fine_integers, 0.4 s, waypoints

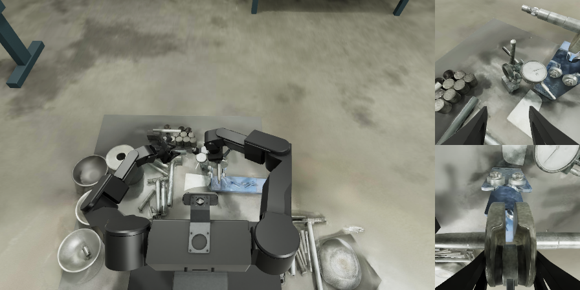R 484 -46 305, 1 -19 -98, 100 1 1, 42. L 534 167 292, 47 -68 -56, -82 -57 0, 45. Camera -165 -41 1421, 55 0 -84, 1 -100 1
48365,-4573,30491,21052,21245,-1970,4204,53381,16666,29173,21667,-11309,11495,4463

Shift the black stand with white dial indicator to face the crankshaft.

47850,-3972,30546,25644,16300,-2235,0,53739,16241,28823,22887,-10003,11953,4544
